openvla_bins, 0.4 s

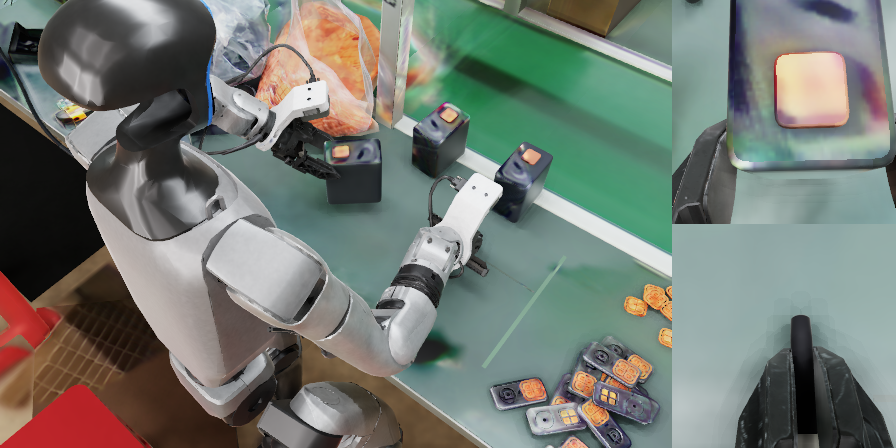R 216 27 1008, 51 -5 86, 75 51 -42, 9. L -4 -98 996, 80 36 48, 3 77 -64, 56. Camera 825, 0 -62 -79

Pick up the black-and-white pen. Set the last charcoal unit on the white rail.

131 129 133 129 128 128 0 177 129 126 129 78 56 128
